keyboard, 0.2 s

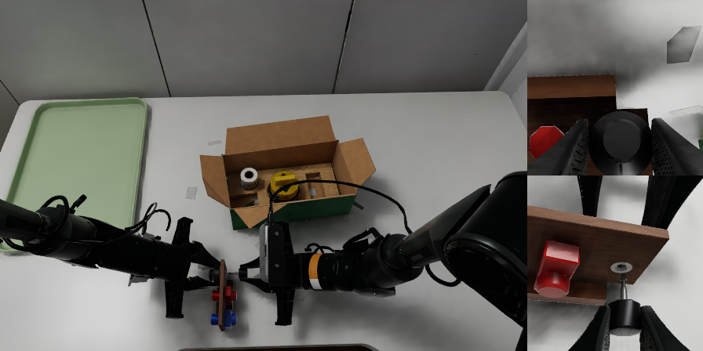R -27 656 208, -81 57 15, -1 -27 96, 16. L -87 658 206, 71 71 1, 0 -2 100, 32. Camera 698, 0 85 53, 100 0 0

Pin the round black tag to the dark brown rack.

R> a2 x16 L> d1 w1 x11
